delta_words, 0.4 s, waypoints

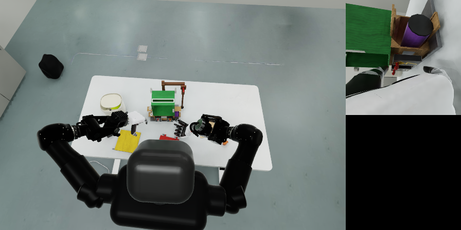R -1 1077 524, -73 15 67, 19 98 -1, 61, tips -26 124 205, -30 196 211, -39 127 163, -60 130 156, -82 134 150. L -187 1024 448, 18 92 -34, 52 20 83, 84, tips 27 96 188, 24 210 191, 37 127 148, 58 132 141, 79 136 135. Camera 1099, -1 88 47, 100 1 0

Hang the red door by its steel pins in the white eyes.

R right 6 up 1 near 6 tipaway 0 open 5t500500500i500500500r500500500 L right 90 down 34 near 17 tipnear 4 cw 14 tipleft 1 open 5t500500500i500500500
